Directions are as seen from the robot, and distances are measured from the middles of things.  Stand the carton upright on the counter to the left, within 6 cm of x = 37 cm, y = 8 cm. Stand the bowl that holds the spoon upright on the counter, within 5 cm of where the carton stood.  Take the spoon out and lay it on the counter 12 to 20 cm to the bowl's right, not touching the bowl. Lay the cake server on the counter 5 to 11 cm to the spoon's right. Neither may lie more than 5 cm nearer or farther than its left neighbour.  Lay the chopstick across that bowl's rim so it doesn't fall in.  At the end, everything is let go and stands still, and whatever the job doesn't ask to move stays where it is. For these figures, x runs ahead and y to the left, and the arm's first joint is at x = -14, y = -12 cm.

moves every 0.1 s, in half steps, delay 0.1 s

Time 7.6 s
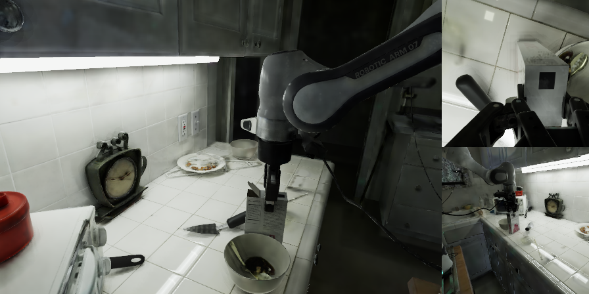C520 R532591392500600500487500401037e631484338

R499416516
R494380520
R483358497500502504490
R476350471500504507490
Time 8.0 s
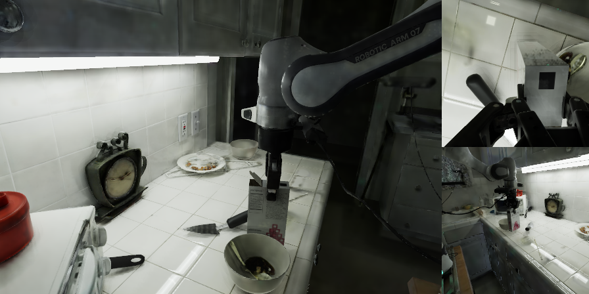C520 R533582395503600500486501401037e632483338

R466392438500508507490
R460434413500510504490
R455470398498512503490
R462490417498508503490
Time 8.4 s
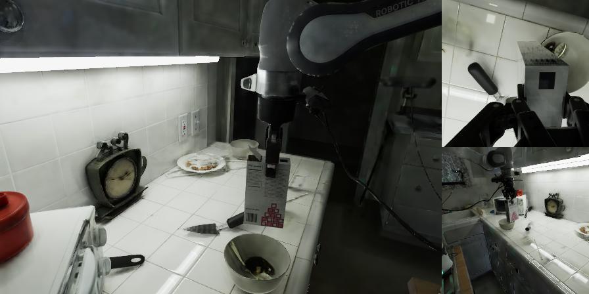C520 R530567388502600501481501402037e636483335

R461494419498508503490
R462494417498510503490
R461496409497512505490
R466496422497508505490
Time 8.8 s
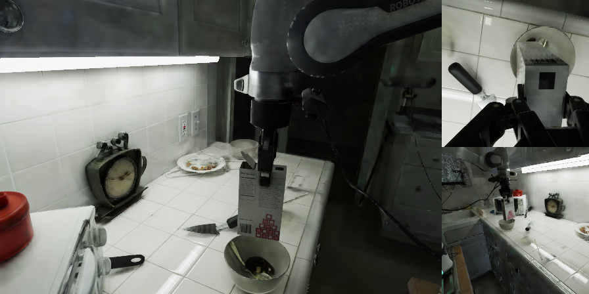C520 R525567377502600501476502403037e635483333

R464496418497508505490
R462496414497510505490
R459498403497512505490
R464498418497510505490
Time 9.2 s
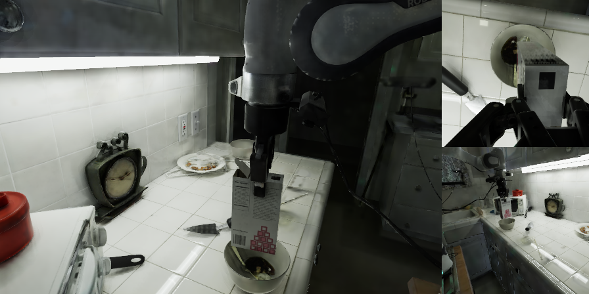C520 R522567366502600502471503404037e635483332

R461498416495510504490
R457498414495510504490
R451498405495512504490
R454496419494508506490
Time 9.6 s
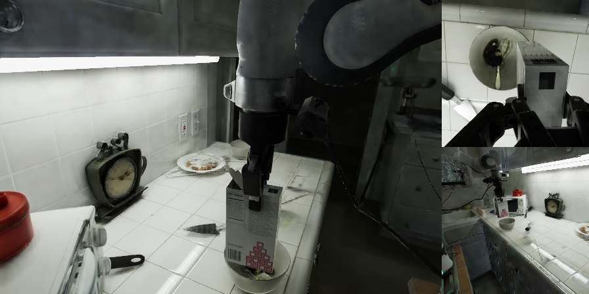C520 R518567355502600502465503406037e634483331

R453508418494508506490
R453520418494510506490
R449530413494510506490
R453554428494508506490
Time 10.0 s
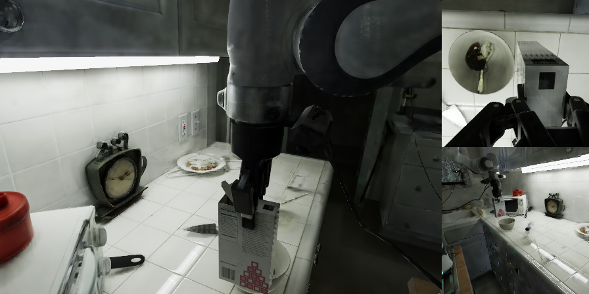C520 R515569345503600502460503408037e631483330

R460566447496504507490
R469570466496502507490
R478566482496502507490
R484554485497500505490
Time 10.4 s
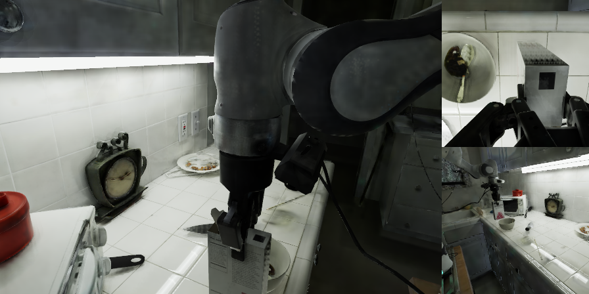C520 R511579338503600501458502409037e627484330

R485540486498500506490
R487530487498500506490
R486522489498500506490
R487520487498498506490
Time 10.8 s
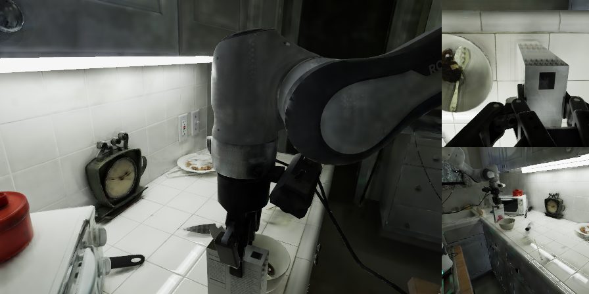C520 R511586338503600501457502410037e624485331

R486518489499498509490
R486516489499498509490
R488516490500498507490
R489516488498500506490
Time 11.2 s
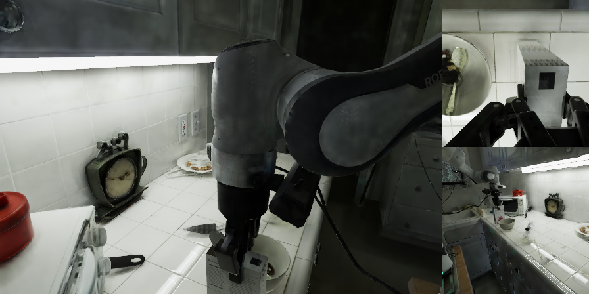C520 R511589338503600501458502409037e623485331

R489510488498500506540
R487506487498500506540
R486502489498500506540
R486502489498498506534
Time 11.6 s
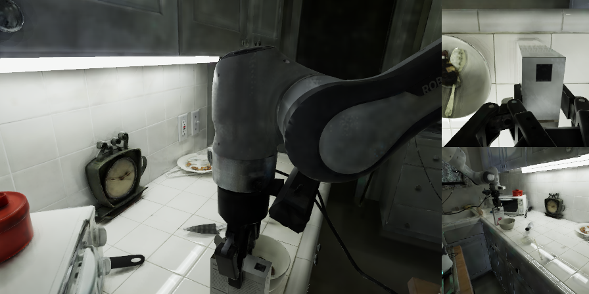C520 R511590338503600501457502410048e623485331

R489502488498498506526
R489502488498498506517
R493502489500500504508
R496504491
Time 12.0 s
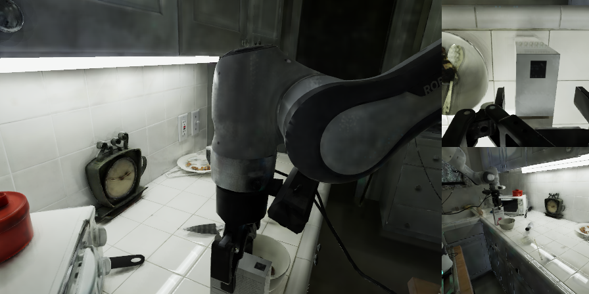C520 R510590337501600501458501409079e623485331

R500504496
R503504499
R503502502
hold
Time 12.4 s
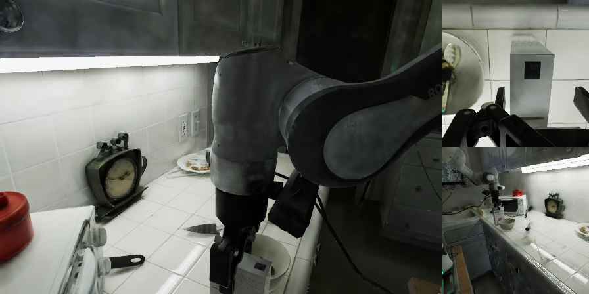C520 R509590336500600501458501409078e623485331

hold
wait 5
R501476498
R501452498
R504412505497500501500
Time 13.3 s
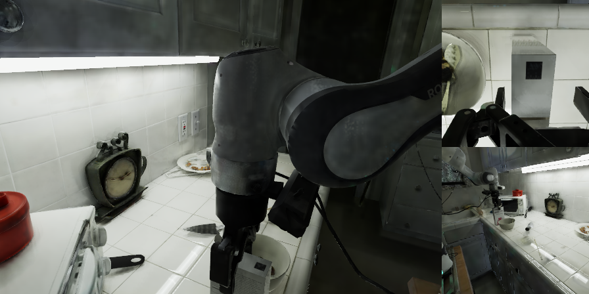C520 R509590336499600501458501409078e624485331

R510378511
R528398553490498501500
R546432593485496502500
R558490625482496503491
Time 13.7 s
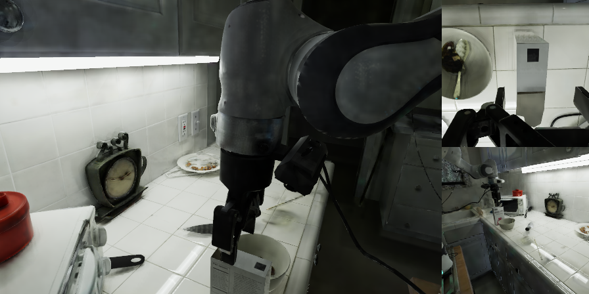C520 R510576340497600500456498410078e629484330

R566532639479496503491
R568568633481494504483
R561584624481494507490
R557590616483494508482
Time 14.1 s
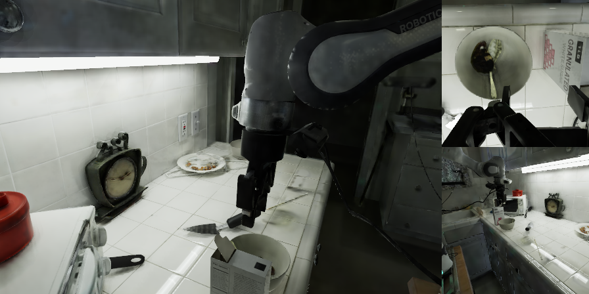C520 R518577358496600491456490411067e634483332

R553592614482494510490
R543588608483494508483
R538584605485494509492
R525570584489494507489
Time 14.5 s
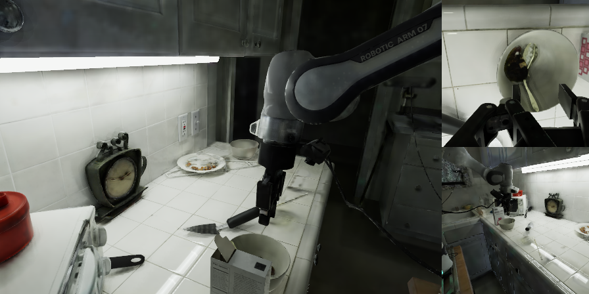C520 R529591378491598482457480412044e633483337

R513556565491494506500
R501536539493494503500
R493520519496494502500
R489508510
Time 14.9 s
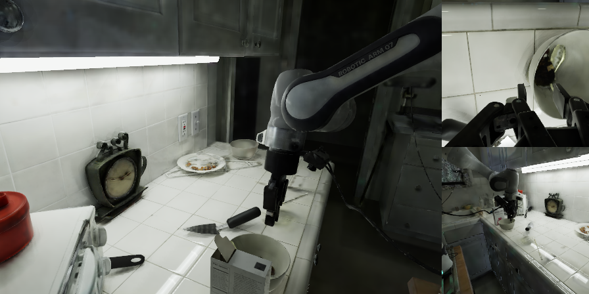C520 R533599387490597477457475413036e630484340

R486504508
R486502508
R486502508
R487504509
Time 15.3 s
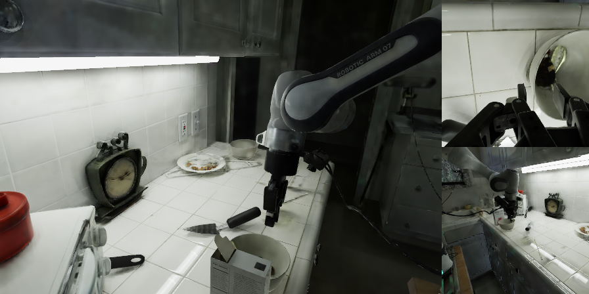C520 R533599387490597477458475413036e629484341

R491504506
R497504505
R499502502
hold
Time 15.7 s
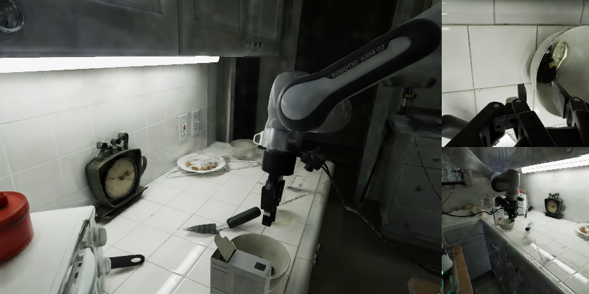C520 R531600388489597477460474412036e628485341

hold
R502498497
R504498498
R504498498
R504498498
R504498498
R504498498
R504498498
R504498498
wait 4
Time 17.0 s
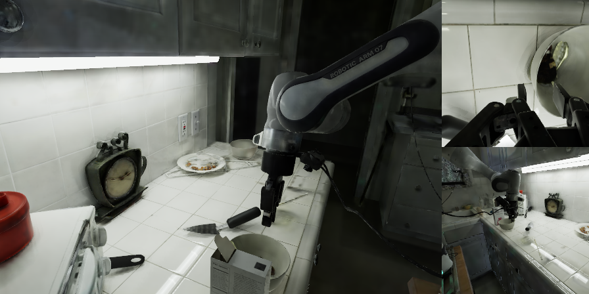C520 R531600388489597476460474412036e627485342

hold
R500516496
R499534490
R496560483
R491580480
R486584484
R486578489
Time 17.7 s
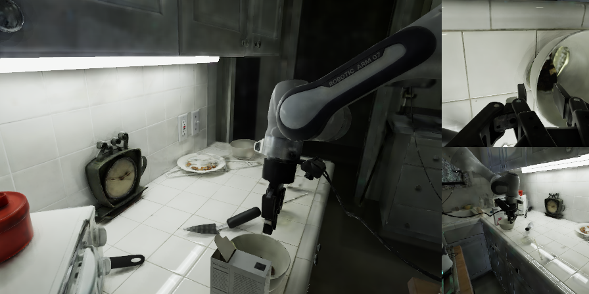C520 R532605386490596475459473413036e626486342

R486556496
R488536500
R487520501
R489514502
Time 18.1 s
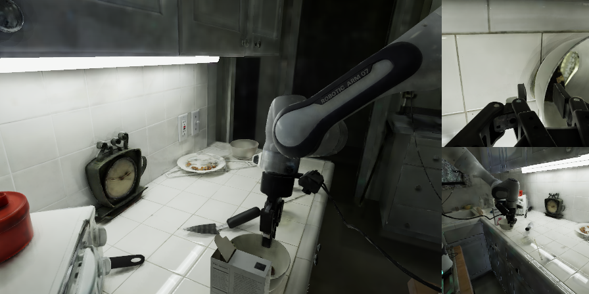C520 R532612384490596475459473413036e623487344

R490512501
R490512501
R491512499
R494512498
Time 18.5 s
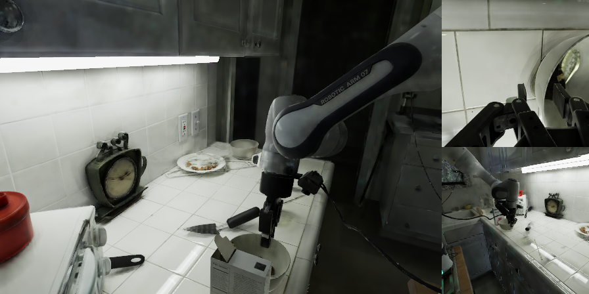C520 R531612385489596476459474413036e622487344

R497508501
R501504503
hold
hold
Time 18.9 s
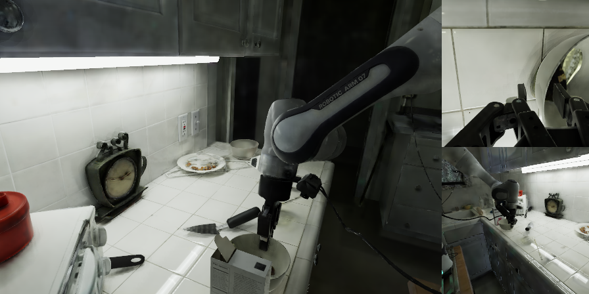C520 R530614384489597476460474412036e621487344

hold
hold
hold
hold
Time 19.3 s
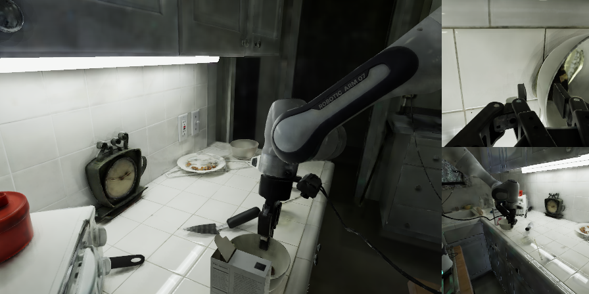C520 R530614385489597477460474412036e621487344

hold
hold
R499498497500500500463
R500498500500502500463
R500498500500502500466
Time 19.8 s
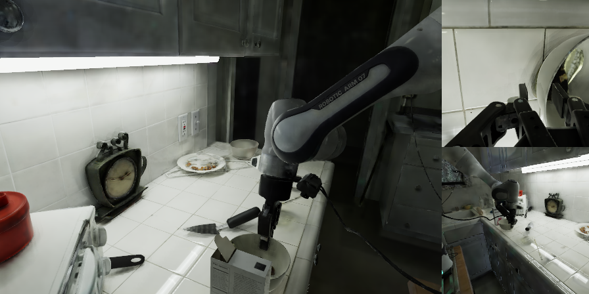C520 R530614385489597477460474412029e621487344

R500498500500502500476
R500498500500500500485
R500498500500500500492
R500498500500500500492
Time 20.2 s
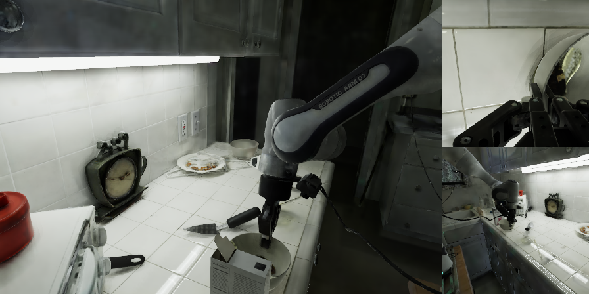C520 R530614385489597476460474412007e621487344

R500498500500500500492
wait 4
R500476500
R500454500
R513436525
R530424550
R546446574
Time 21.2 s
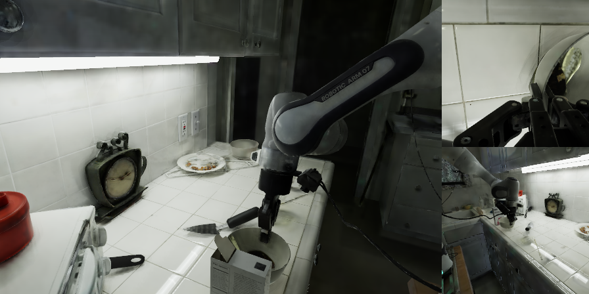C520 R530609386488596476460473412007e623486343

R554472584
R551496580
R541508559502496494492
R527524540502496494492
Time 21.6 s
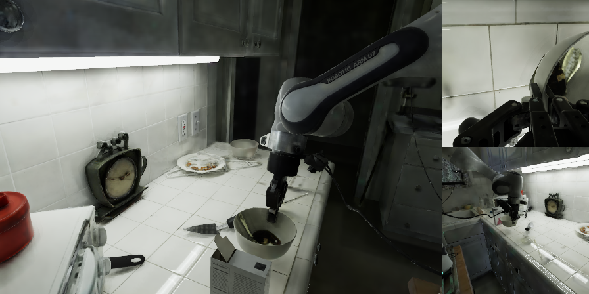C520 R535603395486596476458473413007e627486343

R514534526502494494492
R510542521502494494492
R508544521502496494492
R507540523502496497492
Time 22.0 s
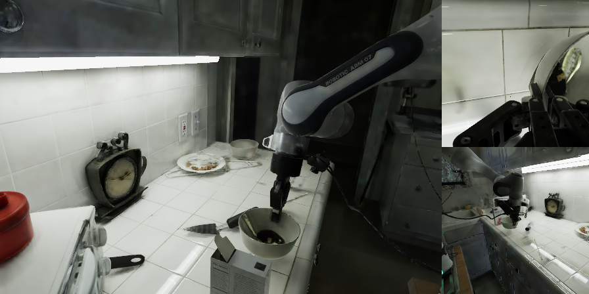C520 R538606399487596476458473413007e626486345

R503534521
R503532518
R500528514
R500528514
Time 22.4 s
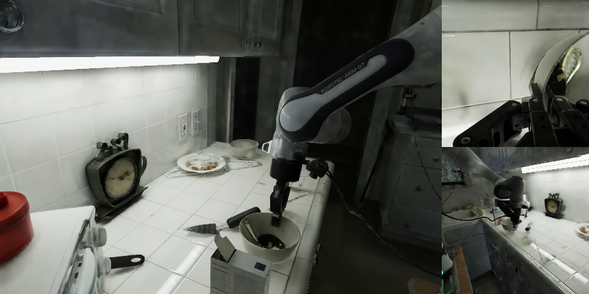C520 R539610400488596476459474413007e624487346

R500528512
R500524512501498498519
R501518510501498498519
R499514509500498500518
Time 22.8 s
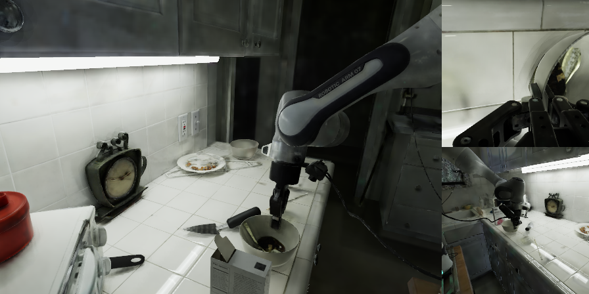C520 R539612400489597477459474413012e623487347

R499514509500498500509
R499514509
R499514509
R499512509
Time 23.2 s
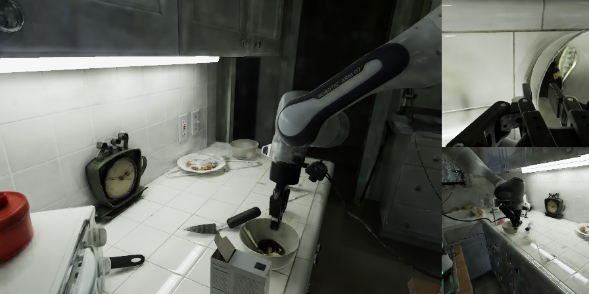C520 R539612401489597477459474412026e623487347

R497510508
R495506504
R494502501
R496500500
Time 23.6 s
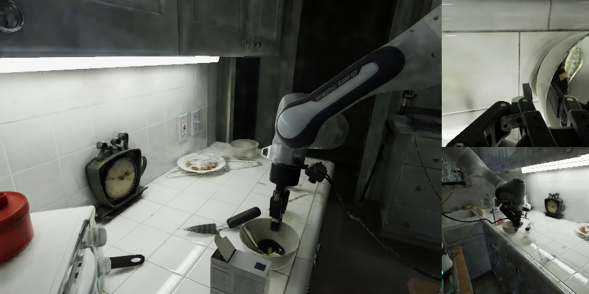C520 R539614402489597477460474412025e622488348

hold
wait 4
R503480502
R505462508
R506430506504502498500
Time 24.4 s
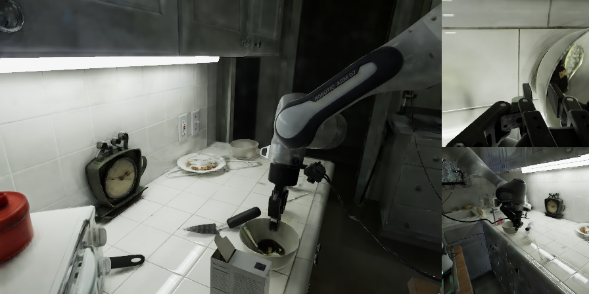C520 R538613402489597477460474412025e622488348

R509402501505502496500
R501416472514506490500
R491442443521510485500
R484472421524510480500
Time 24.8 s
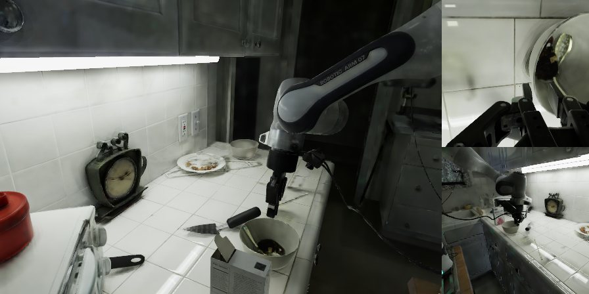C520 R536603403488597480459477412025e625487346

R478506408527510479500
R477528412531512482500
R482534427528512485500
R495550456521510490500
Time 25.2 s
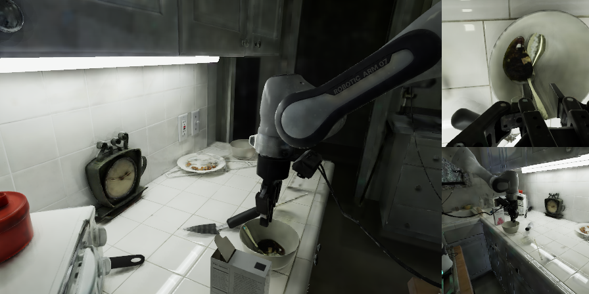C520 R530603390496600492454491412025e625486341

R501560484516508494500
R507566504510506495500
R505562515508504495500
R501552517508502495500
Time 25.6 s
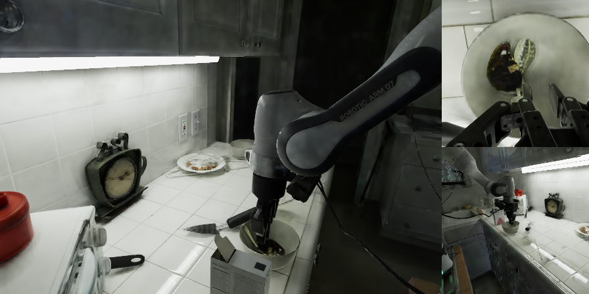C520 R528609386498600497451496413025e623486341

R500540519507502497500
R502528520507502497500
R501520522507502497500
R499514523507502497500
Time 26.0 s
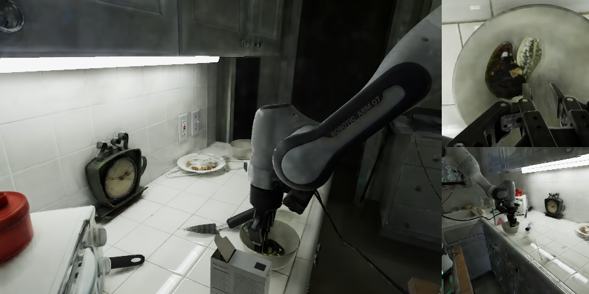C520 R528617387499600497451497413025e618488343

R497512524507502497500
R497512524507502497500
R497512524507500497500
R497510524505500496500
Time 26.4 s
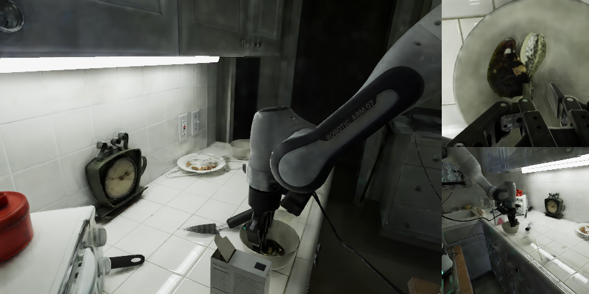C520 R527618388499600498451497413025e617489344

R499508521505500496500
R500504519505500496500
R503502514505500496500
R504500512505500496500
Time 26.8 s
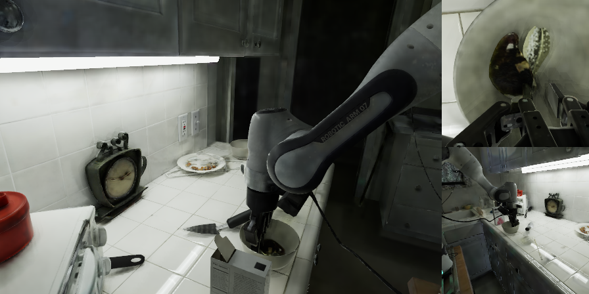C520 R526620389499600498450497413025e615490345

R507500511505500496500
R507500511505500496500
R506500509
R504500505
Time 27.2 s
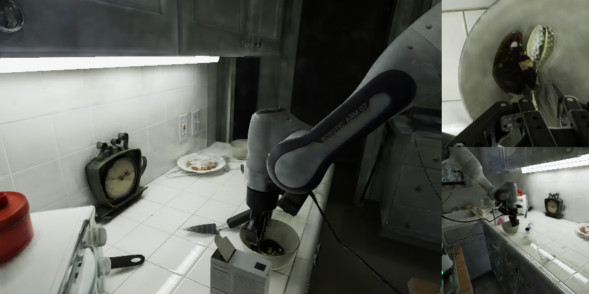C520 R526620391499600499451499413025e615490345

hold
hold
hold
hold
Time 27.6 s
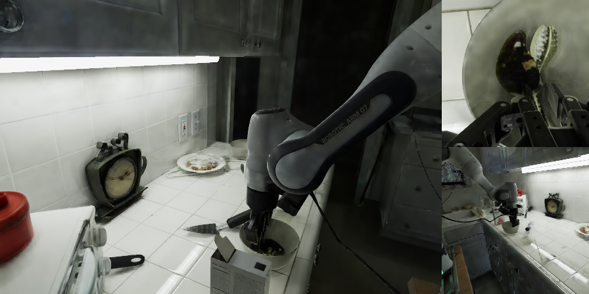C520 R527620391500600500450500413025e615490345

hold
hold
hold
hold
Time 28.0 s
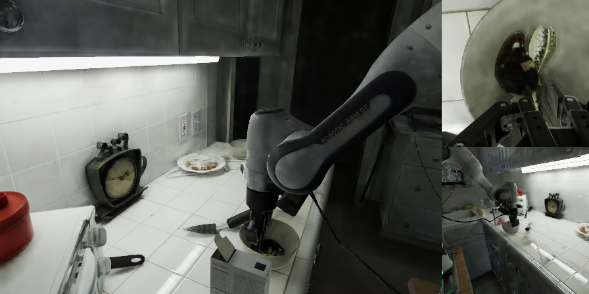C520 R527620391500600500450500413025e615490345

R500500500500498500474
R500500500500498500474
R500500500500498500477
R500500500500498500486
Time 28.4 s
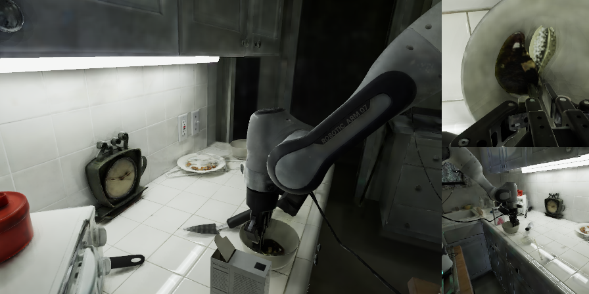C520 R527620391500600500450500413009e615490345

R500500500500500500494
R500500500500500500494
R500500500500500500494
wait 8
R501478498
R502456497
